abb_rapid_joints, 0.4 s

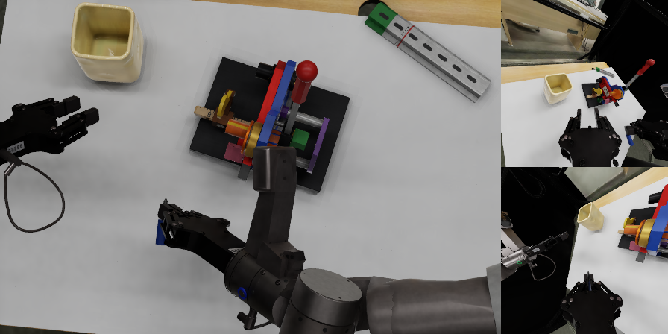R joints 59 31 -117 -117 112 -30 -31, 277 107 151, 43 71 -55, 19 -67 -72, 4. L joints -18 84 61 -111 -89 0 -14, 385 228 174, 57 -65 -50, -45 -76 48, 32. Camera 149 -7 1087, 20 2 -98, 10 -99 0
T_ROB_R: MoveAbsJ [58.5,30.6,-116.6,-116.9,112.1,-30.4,-31.4], vmax, fine, tool0;
T_ROB_R: g_MoveTo 4.2;
T_ROB_L: MoveAbsJ [-17.9,83.9,61.5,-110.7,-88.6,0.2,-14.4], vmax, fine, tool0;
T_ROB_L: g_MoveTo 31.9;

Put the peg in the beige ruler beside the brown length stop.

T_ROB_R: MoveAbsJ [53.9,38.5,-117.5,-114.9,103.5,-34.3,-16.2], vmax, fine, tool0;
T_ROB_R: g_MoveTo 0.0;
T_ROB_L: MoveAbsJ [-7.7,81.8,69.3,-111.2,-89.5,-22.9,-19.4], vmax, fine, tool0;
T_ROB_L: g_MoveTo 33.3;
